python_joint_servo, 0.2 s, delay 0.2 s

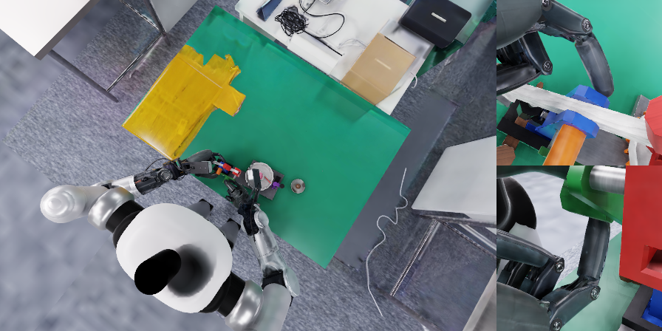R joints -27 -15 66 -88 -73 -21 30, 291 41 135, -17 98 11, 22 15 -96, 20, tips 70 131 58, 54 126 141, 33 96 74, 11 104 76, -12 113 68. L joints 4 13 -28 -102 -14 -1 15, 317 95 145, 14 -86 -49, -99 -7 -15, 54, tips 53 -120 101, 1 -150 153, -10 -96 73, -31 -98 75, -50 -97 68. Camera 291 -68 1117, 11 7 -99, 59 -80 1
right.servo_j([-0.464, -0.268, 1.144, -1.531, -1.281, -0.375, 0.518])
right.gripper.move(0.020)
right.move_thumb(0.070, 0.131, 0.058)
right.move_index(0.054, 0.126, 0.141)
right.move_middle(0.033, 0.096, 0.074)
right.move_ring(0.011, 0.104, 0.076)
right.move_little(-0.012, 0.113, 0.068)
left.servo_j([0.076, 0.226, -0.484, -1.784, -0.248, -0.018, 0.255])
left.gripper.move(0.054)
left.move_thumb(0.053, -0.120, 0.101)
left.move_index(0.001, -0.150, 0.153)
left.move_middle(-0.010, -0.096, 0.073)
left.move_ring(-0.031, -0.098, 0.075)
left.move_little(-0.050, -0.097, 0.068)

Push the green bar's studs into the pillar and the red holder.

right.servo_j([-0.477, -0.258, 1.139, -1.508, -1.288, -0.366, 0.524])
right.gripper.move(0.010)
right.move_thumb(0.071, 0.131, 0.058)
right.move_index(0.054, 0.127, 0.141)
left.gripper.move(0.045)
left.move_thumb(0.054, -0.120, 0.101)
